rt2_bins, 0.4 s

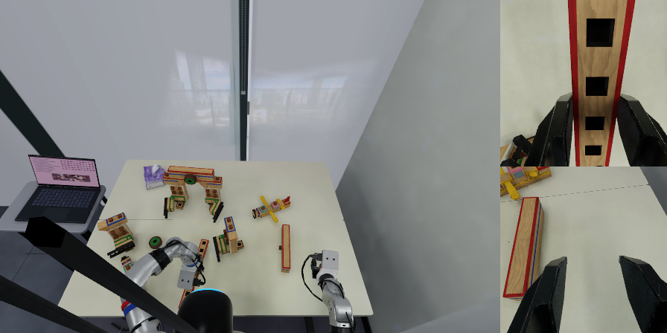R 270 -348 151, 82 -12 -55, -15 -99 -1, 41. L 275 103 67, 0 1 -100, 20 98 1, 31. Camera -62 -68 1000, 68 -4 -73, -3 -100 2

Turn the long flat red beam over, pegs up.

0 128 128 128 128 128 128 127 124 122 170 117 126 127 255
